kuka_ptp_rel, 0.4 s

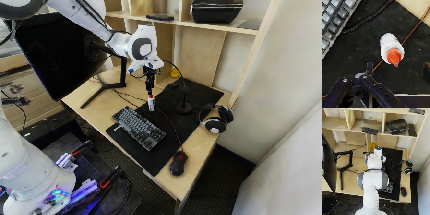R joints 2 20 -3 -112 0 132 59, 610 -6 160, -2 0 -100, 87 49 -2, 70. Camera 100 -455 617, 60 44 -66, 58 -81 -2

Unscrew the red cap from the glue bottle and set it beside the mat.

PTP_REL {A1 -0.01, A2 1.93, A3 0.02, A4 -0.51, A5 0.12, A6 2.44, A7 -0.06}
